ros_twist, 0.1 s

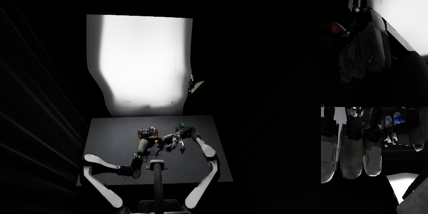R 335 -78 247, -63 52 58, -11 -80 59, 83, tips 25 131 76, 30 21 84, 25 75 10, 40 75 -2, 55 74 -17. L 359 -41 279, -1 -92 38, 90 16 40, 49, tips 33 -111 72, 34 -36 75, 16 -73 11, 30 -72 -4, 44 -72 -18. Camera -43 -9 1192, 62 -3 -79, -2 -100 3

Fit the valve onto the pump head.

right_twist: {linear: {x: 0.084, y: 0.007, z: 0.004}, angular: {x: 0.09, y: 0.43, z: -0.33}}
right_gripper: {position: 0.041}
right_thumb: {thumb_x: 0.011, thumb_y: -0.062, thumb_z: 0.000}
right_index: {index_x: 0.006, index_y: 0.055, index_z: -0.007}
right_middle: {middle_x: 0.000, middle_y: 0.000, middle_z: 0.000}
right_ring: {ring_x: 0.000, ring_y: 0.000, ring_z: 0.000}
right_little: {little_x: 0.000, little_y: 0.000, little_z: 0.000}
left_twist: {linear: {x: 0.000, y: 0.000, z: 0.000}, angular: {x: 0.00, y: 0.00, z: 0.00}}
left_gripper: {position: 0.000}
left_thumb: {thumb_x: 0.000, thumb_y: 0.000, thumb_z: 0.000}
left_index: {index_x: 0.000, index_y: 0.000, index_z: 0.000}
left_middle: {middle_x: 0.000, middle_y: 0.000, middle_z: 0.000}
left_ring: {ring_x: 0.000, ring_y: 0.000, ring_z: 0.000}
left_little: {little_x: 0.000, little_y: 0.000, little_z: 0.000}
